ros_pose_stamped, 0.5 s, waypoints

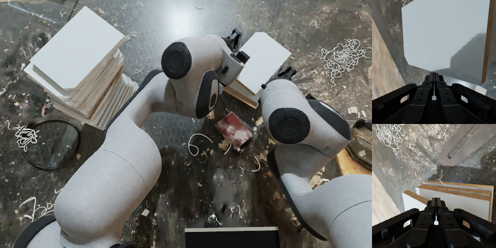R 730 -215 106, 59 -21 -78, -60 54 -59, 1. L 827 -99 110, 49 -48 -73, -54 48 -68, 1. Camera 433 36 831, 22 0 -97, 1 -100 0
right_pose: {position: {x: 0.7299, y: -0.2147, z: 0.1057}, orientation: {x: -0.419, y: 0.846, z: -0.236, w: 0.229}}
right_gripper: {position: 0.0012}
left_pose: {position: {x: 0.8271, y: -0.0991, z: 0.1097}, orientation: {x: -0.375, y: 0.851, z: -0.343, w: 0.135}}
left_gripper: {position: 0.0014}

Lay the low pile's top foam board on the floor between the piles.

right_pose: {position: {x: 0.7529, y: -0.1470, z: 0.1100}, orientation: {x: -0.545, y: 0.771, z: -0.194, w: 0.265}}
right_gripper: {position: 0.0000}
left_pose: {position: {x: 0.8041, y: -0.0212, z: 0.1104}, orientation: {x: -0.499, y: 0.785, z: -0.319, w: 0.183}}
left_gripper: {position: 0.0000}
